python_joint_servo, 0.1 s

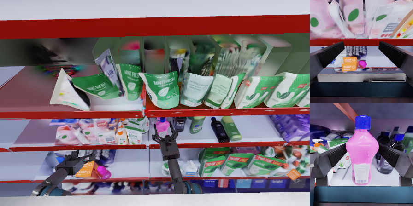R joints 98 -106 -103 -51 22 -24 -35, 567 -41 160, 98 15 -11, 15 -99 2, 80. L joints -59 -92 105 -119 24 41 -19, 456 386 67, 76 0 -65, 0 -100 0, 92. Torso joints 110. Base. Camera 49 -1 848, 71 0 -71, -1 -100 -1
right.servo_j([1.714, -1.855, -1.806, -0.898, 0.390, -0.417, -0.607])
right.gripper.move(0.080)
left.servo_j([-1.026, -1.608, 1.834, -2.068, 0.411, 0.710, -0.327])
left.gripper.move(0.092)
torso.move(0.110)
base.move(0.000, 0.000, 0.000)

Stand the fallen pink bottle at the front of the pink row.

right.servo_j([1.719, -1.853, -1.808, -0.884, 0.390, -0.426, -0.606])
right.gripper.move(0.077)
base.move(0.000, 0.000, -0.001)
